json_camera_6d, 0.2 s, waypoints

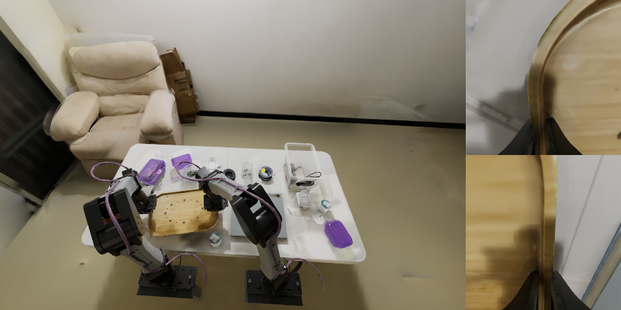R -74 249 854, 0 65 76, 99 -11 9, 8. L -378 257 844, 1 64 77, 99 -11 8, 8. Camera 875, 1 -64 -77
{"right": {"position": [-0.074, 0.249, 0.854], "rotation": [-0.143, -0.754, 0.641, 0.990, -0.107, 0.095], "gripper": 0.008}, "left": {"position": [-0.378, 0.257, 0.844], "rotation": [-0.142, -0.759, 0.636, 0.990, -0.114, 0.084], "gripper": 0.008}}

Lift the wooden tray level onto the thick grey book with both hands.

{"right": {"position": [-0.073, 0.241, 0.845], "rotation": [-0.143, -0.755, 0.640, 0.990, -0.108, 0.094], "gripper": 0.000}, "left": {"position": [-0.378, 0.249, 0.834], "rotation": [-0.140, -0.758, 0.637, 0.990, -0.106, 0.090], "gripper": 0.000}}
